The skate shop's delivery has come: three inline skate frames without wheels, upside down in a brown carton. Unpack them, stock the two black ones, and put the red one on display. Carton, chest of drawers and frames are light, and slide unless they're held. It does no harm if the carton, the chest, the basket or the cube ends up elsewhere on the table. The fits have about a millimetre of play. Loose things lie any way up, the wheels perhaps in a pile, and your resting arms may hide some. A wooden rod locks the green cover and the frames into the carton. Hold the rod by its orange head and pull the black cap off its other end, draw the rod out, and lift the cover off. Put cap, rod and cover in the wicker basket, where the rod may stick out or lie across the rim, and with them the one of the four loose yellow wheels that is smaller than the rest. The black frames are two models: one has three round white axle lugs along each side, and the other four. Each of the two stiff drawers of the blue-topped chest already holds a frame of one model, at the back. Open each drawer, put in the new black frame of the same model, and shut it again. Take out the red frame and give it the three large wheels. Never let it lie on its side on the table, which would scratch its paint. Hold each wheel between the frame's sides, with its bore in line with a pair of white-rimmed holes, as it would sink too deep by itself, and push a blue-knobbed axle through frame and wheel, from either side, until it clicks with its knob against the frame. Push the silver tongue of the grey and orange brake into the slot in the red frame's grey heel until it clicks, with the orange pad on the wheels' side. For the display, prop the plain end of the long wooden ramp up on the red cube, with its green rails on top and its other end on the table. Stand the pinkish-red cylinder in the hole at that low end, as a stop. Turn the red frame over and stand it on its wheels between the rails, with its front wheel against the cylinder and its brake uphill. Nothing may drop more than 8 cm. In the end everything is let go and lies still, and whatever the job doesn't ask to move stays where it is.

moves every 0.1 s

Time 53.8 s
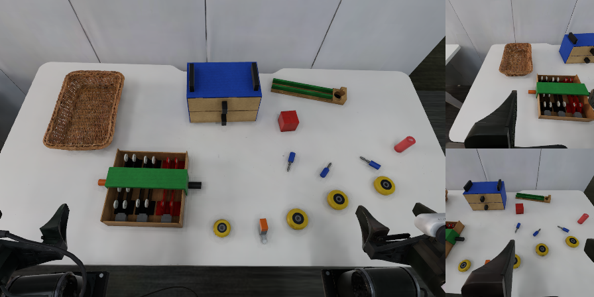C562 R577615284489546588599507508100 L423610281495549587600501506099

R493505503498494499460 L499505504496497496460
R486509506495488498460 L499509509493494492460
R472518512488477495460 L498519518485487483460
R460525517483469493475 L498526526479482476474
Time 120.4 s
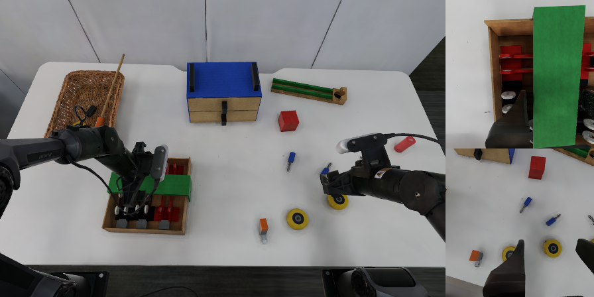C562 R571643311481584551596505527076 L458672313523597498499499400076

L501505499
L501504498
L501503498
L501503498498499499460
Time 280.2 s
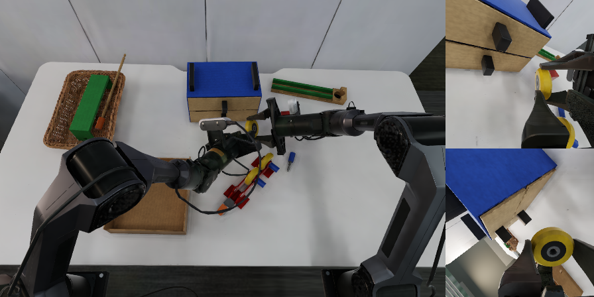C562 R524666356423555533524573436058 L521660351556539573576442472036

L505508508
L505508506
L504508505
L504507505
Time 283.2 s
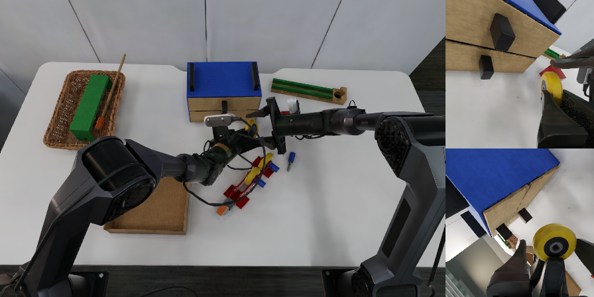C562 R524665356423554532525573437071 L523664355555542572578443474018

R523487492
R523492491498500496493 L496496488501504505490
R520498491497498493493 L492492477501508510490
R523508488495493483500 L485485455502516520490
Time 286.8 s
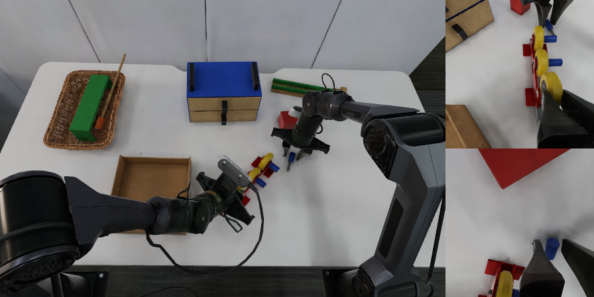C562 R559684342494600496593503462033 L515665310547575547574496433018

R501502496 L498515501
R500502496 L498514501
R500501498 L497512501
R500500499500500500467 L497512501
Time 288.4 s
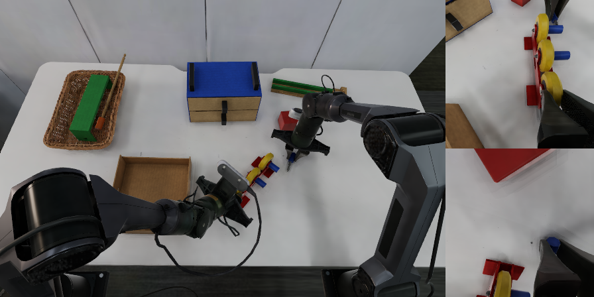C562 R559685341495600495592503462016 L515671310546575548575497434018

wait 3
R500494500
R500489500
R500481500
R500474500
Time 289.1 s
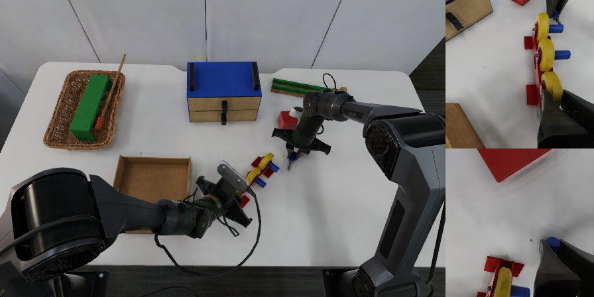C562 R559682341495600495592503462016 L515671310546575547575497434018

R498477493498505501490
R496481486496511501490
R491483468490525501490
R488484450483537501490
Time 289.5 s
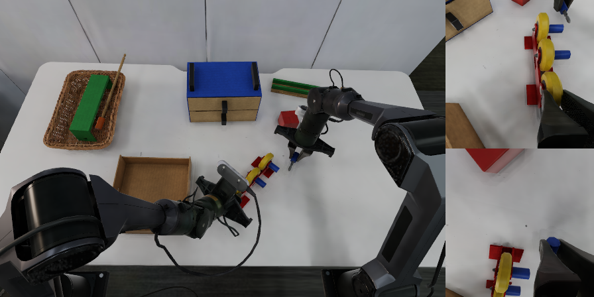C562 R558676335494599490585500447016 L515671310546575547575497434018

R482486442479545501490
R479487442478548501490
R473493452478549501490
R468497460478550501490
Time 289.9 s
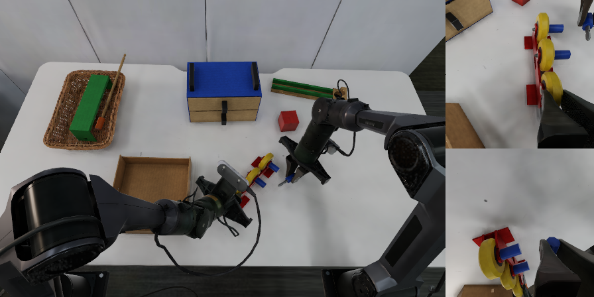C562 R552674317484595473545483412016 L515671310546575547575497434018

R465501467478550501490
R463502470478550501490
R463503473478550501490
R463504474479550501490
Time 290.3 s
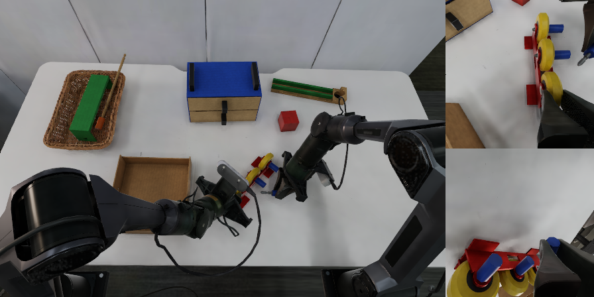C562 R541675306467587464492460409016 L515671310546575547575497434018

R463504475479550501490
R463504476479549500490
R470502482484540500490
R477501488488531501490
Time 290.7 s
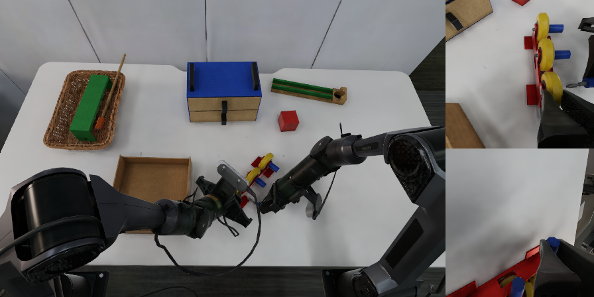C562 R530677297451581467450443434016 L515671310546575547575497434018

R486499496494518501490
R492498500497509501490
R496497501499503501490
R497497500
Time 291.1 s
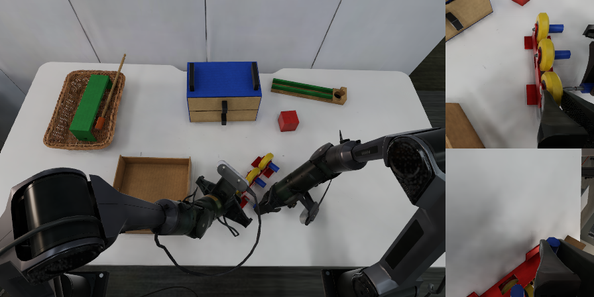C562 R528678297448580470443442442016 L515671310546575547575497434018

R498497499
R498497499
R498497499
R498498499
R499498499
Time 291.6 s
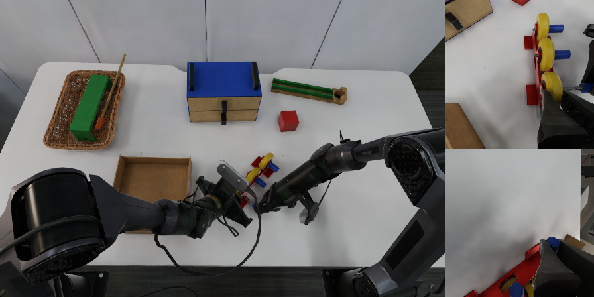C562 R528677297448580471443441442016 L515671310546575547575497434018

R499498499
R499499499
hold
hold
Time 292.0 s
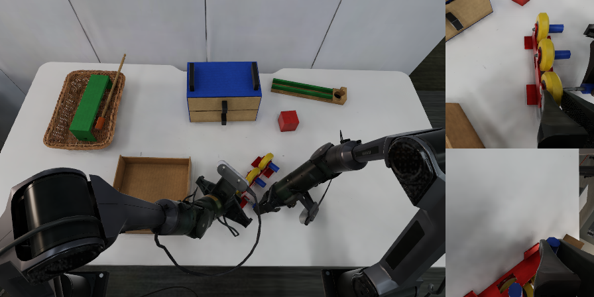C562 R528677297447579470443441443016 L515671310546575547575497434018

hold
R499500501501501501490 L500501500
R497500502502501502490
R496499502502501503490 L500501500
R496500503503501503490 L501501500
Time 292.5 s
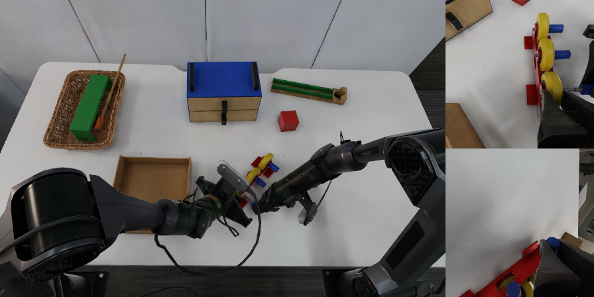C562 R526676297445578472444440443016 L515671310546575547575497434018

R497500503 L501501500
R498501503 L501501500
R498502503
R497502504
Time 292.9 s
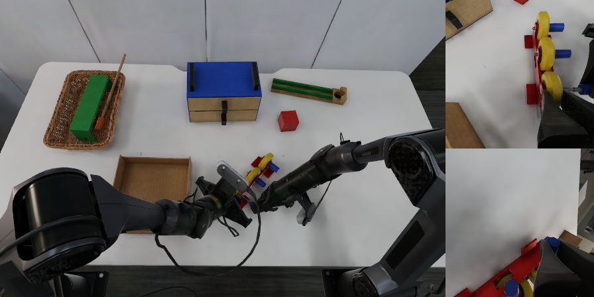C562 R525676297443578473445440442016 L515672310545576547575497434018

R497502504
R498502505
R499502505
R499502505
R499502505
R499502505
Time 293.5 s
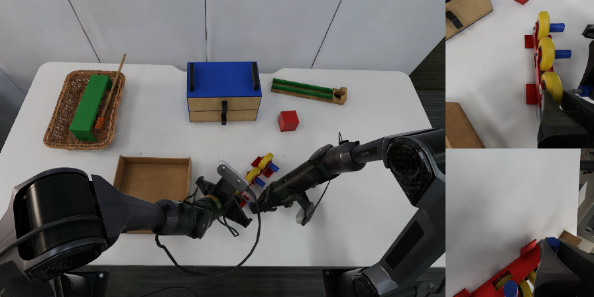C562 R525676297444578472445440442016 L514672310545575548575497434018

R500502505
R500501504
R500500503
hold
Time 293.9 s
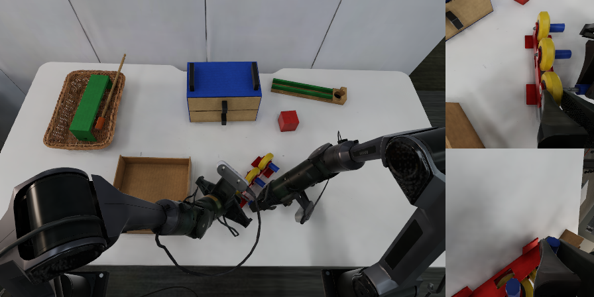C562 R525677298444578473445440442016 L515672310545575548575497434018

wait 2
R499500501 L500499500
R498500502
R496500504 L499499500500501499490
R494500505500501500490
R492499507
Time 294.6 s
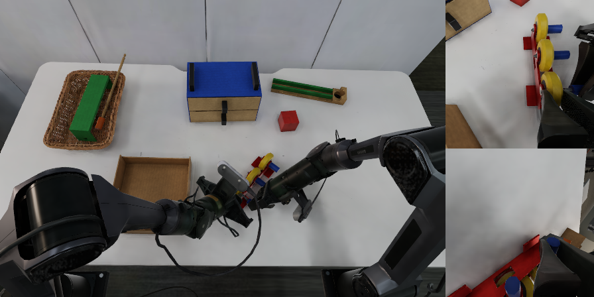C562 R524677300444578474444441442016 L515671310547575547574496433018

R490499508 L497500501
R489499509 L498500500
R488499510 L500500498
R489499510 L502500497
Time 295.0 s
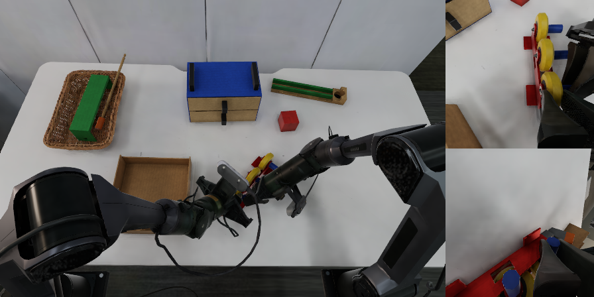C562 R520677303444579474444441443016 L515672310546575547575496433018

R489499510 L504500495
R490499510 L505500494
R490499510 L507499492
R492499509 L508499491
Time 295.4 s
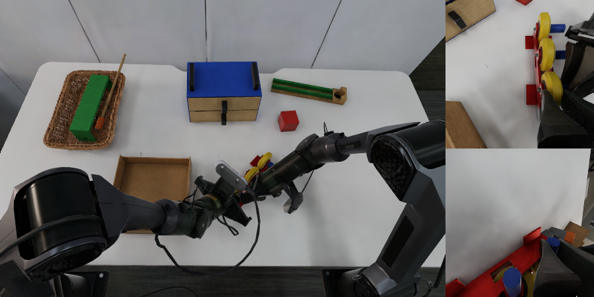C562 R519677304444578472444440443016 L514672311545575549576497435018

R493499508 L509499491
R496499505 L508499492499503499490
R498499503 L507499494499503499490
R500500501 L505499495499503499490
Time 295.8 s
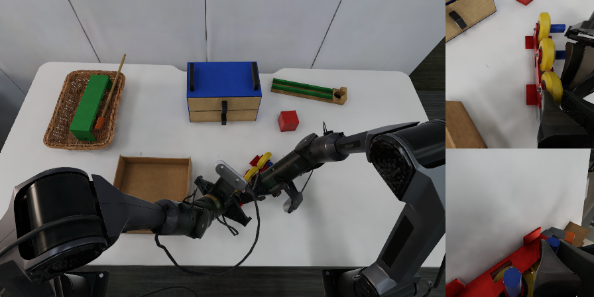C562 R518677304444578472444440443016 L514672311545575549576497435018

L505499495499503499490
R502500499 L504499496
R504500497 L502499498
R503500498 L502499498
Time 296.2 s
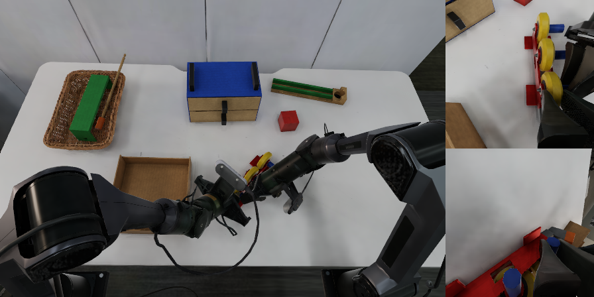C562 R519677304444578473444440443016 L514672311546575548575497434018

R503500498 L502499498
R503499498 L502499497
R503499498 L502499497
R503499498 L502499497
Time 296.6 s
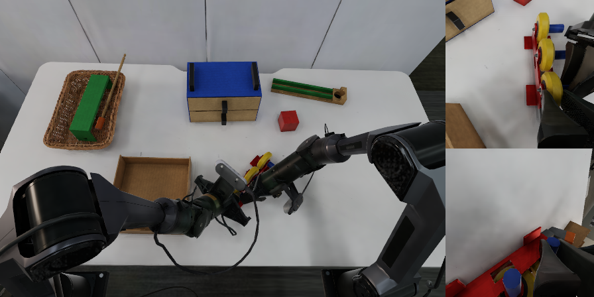C562 R519677304444578473444440443016 L514672311546575548575496434018

R503500498 L502499498
R502500498 L501499498
hold
hold
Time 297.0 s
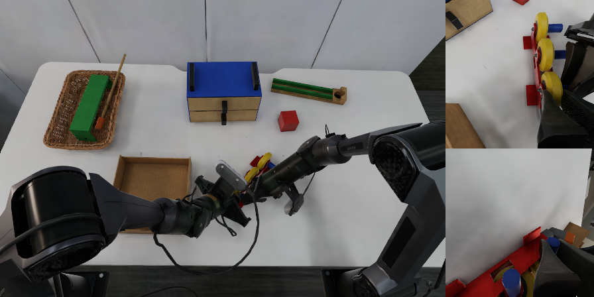C562 R519677303444578474444440442016 L514672310546575547574496433018

hold
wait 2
R500499500500500500514
R500500500500500500513
R500500500500500500510
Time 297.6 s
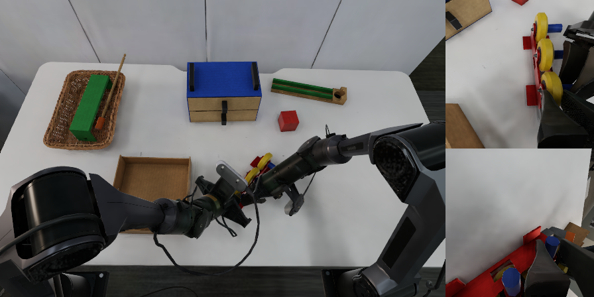C562 R519677303444578474444440442027 L514672310547575547574496433018

hold
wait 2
R504495502 L500500501500500500514
R508490503 L500500501500500500507
R513485504 L500500501500499500509
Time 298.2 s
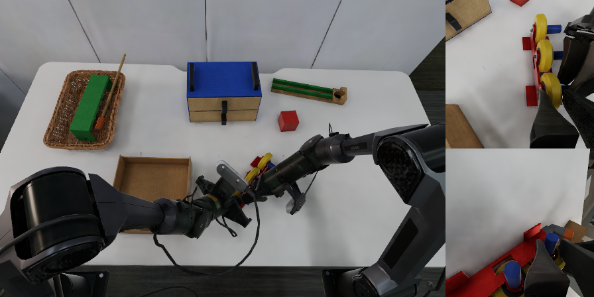C562 R520675304443578475443441443028 L515671310547575547574496433027

R516482504
R514479508506495500540 L498501501
R512477512513490499540 L497500500
R513468522527481498530 L493494496
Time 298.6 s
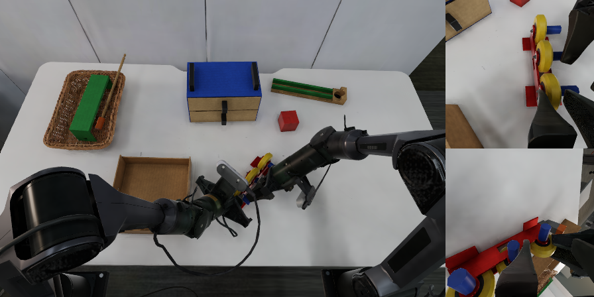C562 R525668307445581478447446434066 L515671310547575547574496433029

R516461529536475497511 L489487492
R518456534543470496500 L487487489
R520456536545469495500 L486489488
R522468540540465492500 L489496491
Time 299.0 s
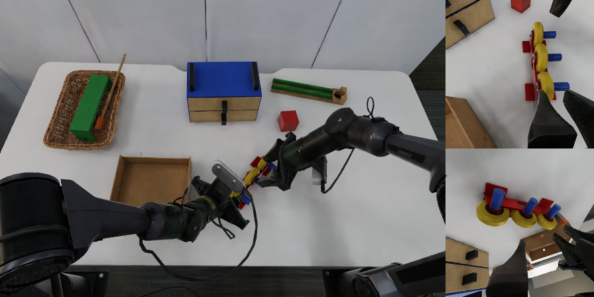C562 R529656316449586497469479407072 L513665308548574548574495433029

R524481543536461489500 L493500495
R526498547529456485500 L495503497
R527512546524453481500 L496504497
R528520546521452478500 L496504497
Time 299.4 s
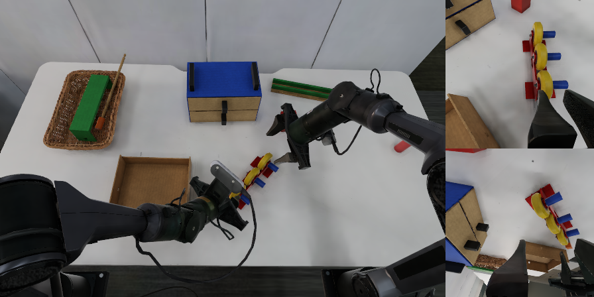C562 R537653333460591508522518404072 L512665307547574548574496433029

R529523547520451477500 L496504497
R530522548520451477500 L497503498
R529521549520450477500 L498502499
R529521550520450477500
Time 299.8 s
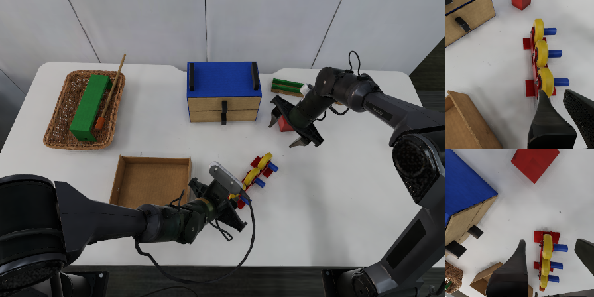C562 R546661348477597511573525436072 L511665306547575547574496433029

R528520551520451477500
R528519552521452478500
R527518554522452478500
R522514547518460482500
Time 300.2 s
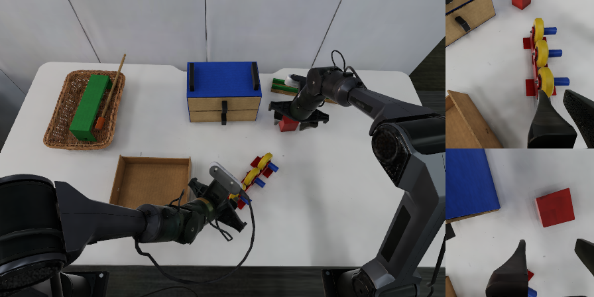C562 R554669363489597522598514488072 L511665306547575547574496433029

R517509539515469486500
R511504525510482492500
R505500516506491496500
R502498511504497498500
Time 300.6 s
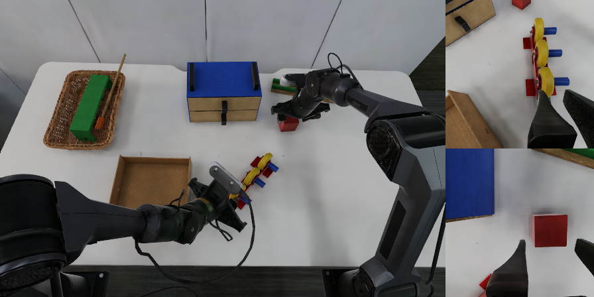C562 R557671368491596528599507508072 L511665306547575547574496433029

R501498509503498498500
R501498509503498499500
R501498508503499499500
R501498507
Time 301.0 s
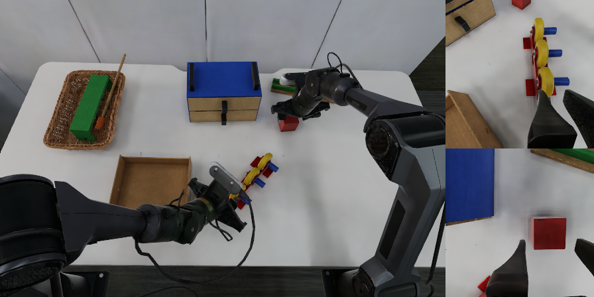C562 R558671370492595529599506510072 L511665306547575547574496433029

R501499505
R500499503
hold
hold
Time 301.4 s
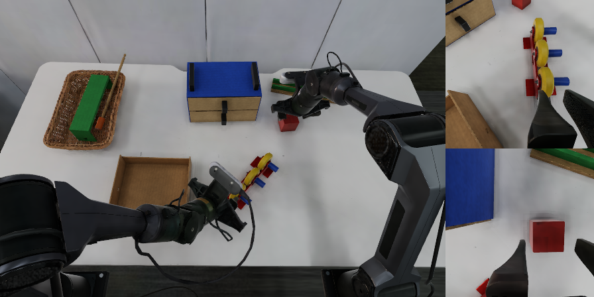C562 R558670371492595530599505510072 L511665306547575547574496433029

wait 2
R500506501
R501511503
R501515504
R501515504
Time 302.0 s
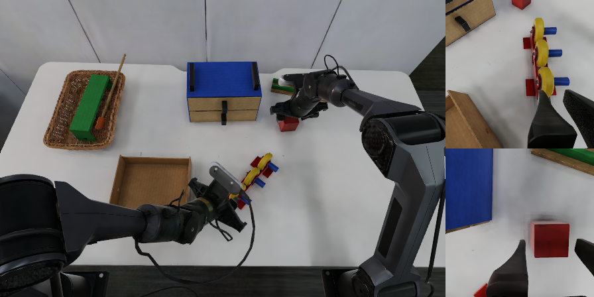C562 R558674372492595530599505510072 L511665306547575547574496433029

R502513504
R502510504
R501508504
R501506503
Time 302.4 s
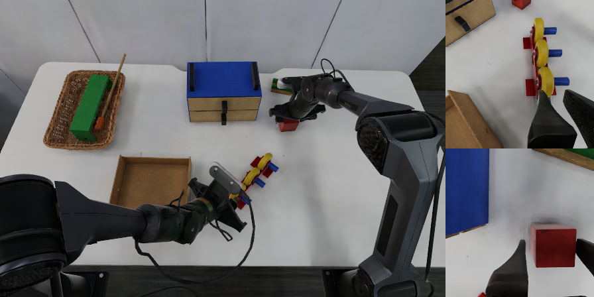C562 R558678373492595530599505510072 L511665306547575547574496433029

R501506502
R501507502
R501506502
R501504502
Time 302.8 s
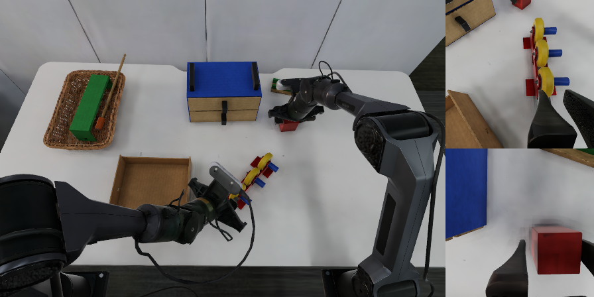C562 R558680373492595530599505510072 L511665306547575547574496433029

R501502501
hold
hold
R502500500500500500460
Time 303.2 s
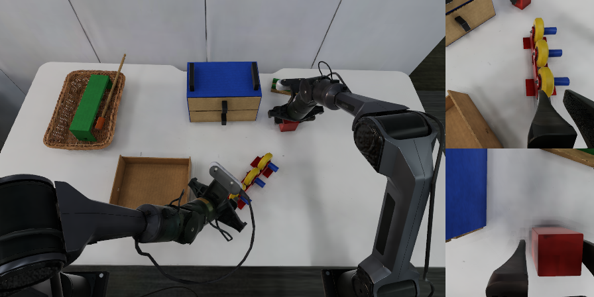C562 R558680373492595530599505510065 L511665306547575547574496433029

R502499500500500500460
R501500500500500500460
R500500500500500500460
R500500500500500500460
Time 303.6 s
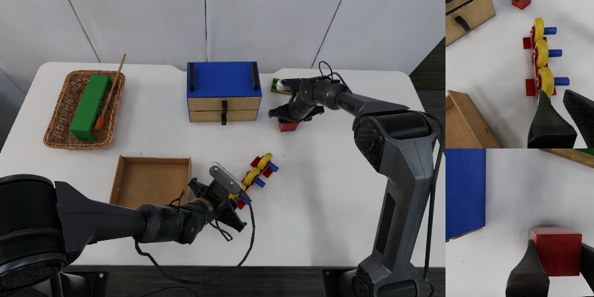C562 R558680373492595530599505510050 L511665306547575547574496433029

R500499500500500500460
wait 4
R500495500
R500490499
R500482499
R500474499
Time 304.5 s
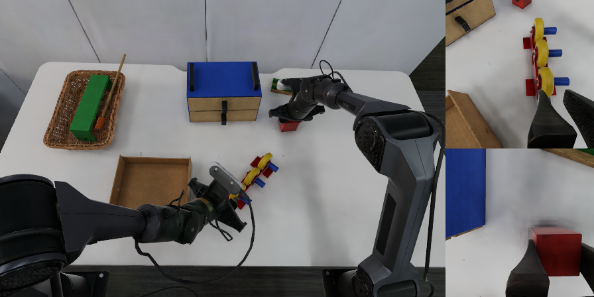C562 R558679373492595529599505510050 L511665306547575547574496433029

R500477494
R501483488
R502494466500497500490
R503502447500496500490
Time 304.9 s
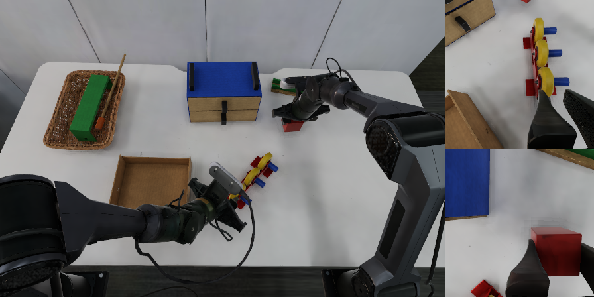C562 R559674366492595529599505511050 L511665306547575547574496433029

R503505436500495500490
R504504435501495500490
R503501450502496500490
R501500465502496500490
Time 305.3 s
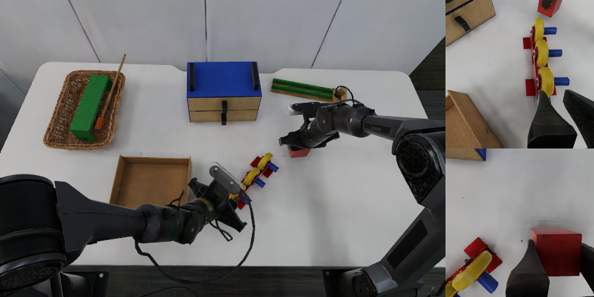C562 R562676346491596528599505514050 L511665306547575547574496433029

R498498483502497500490
R497497493502498500490
R496497498
R496498498
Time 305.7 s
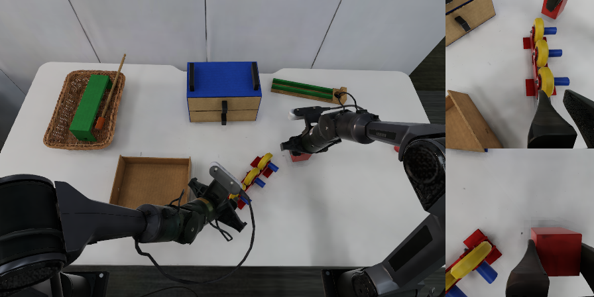C562 R563675344491595529599505515050 L511665306547575547574496433029

R497498498
R497498498
R498499498
R498499499
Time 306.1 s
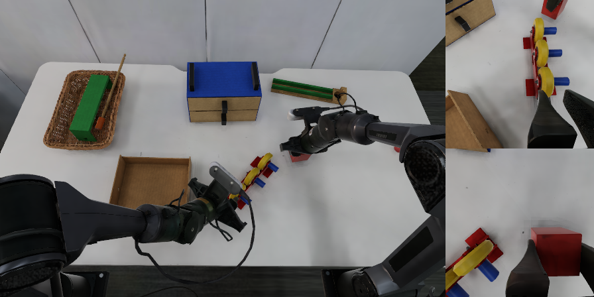C562 R562675343491595530599505516050 L511665306547575547574496433029

hold
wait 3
R500504500
R500507500
R500510500
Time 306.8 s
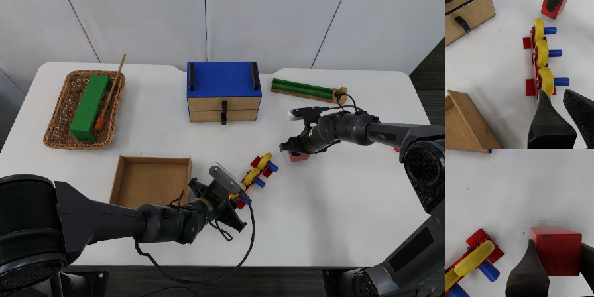C562 R562675344490595531599505516050 L511665306547575547574496433029

R500513500499499500490
R500514499
R501514499
R501511499
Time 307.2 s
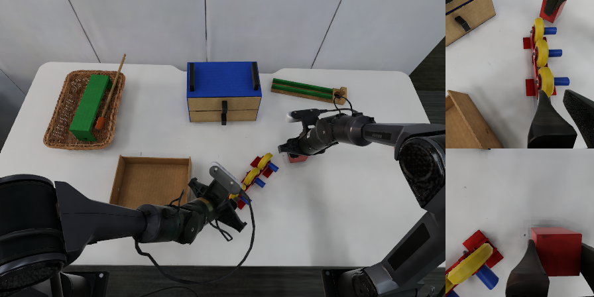C562 R561678344490595531598505517050 L511665306547575547574496433029

R501510499
R502510498
R502508498
R502507498
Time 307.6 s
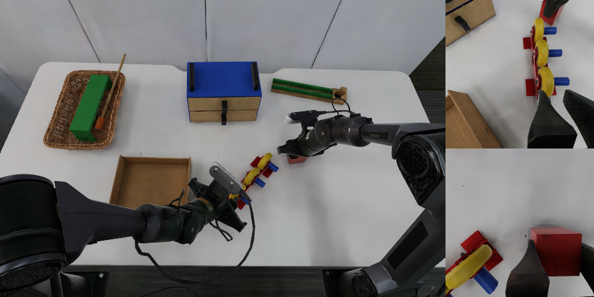C562 R561679344490595531598505517050 L511665306547575547574496433029

R502505498
R502505498
R502505498
R502505498
R502504499
R501503499
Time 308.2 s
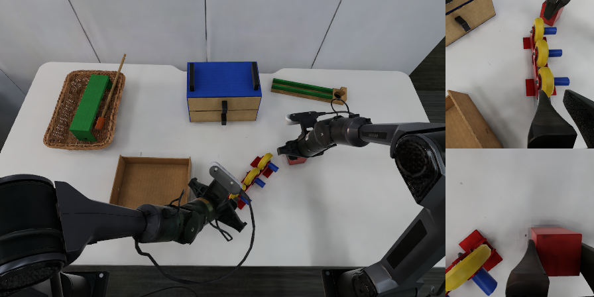C562 R561680343490595530598505517050 L511666306547575547574496433029

hold
hold
R501501500500500500514
R500501500500500500514
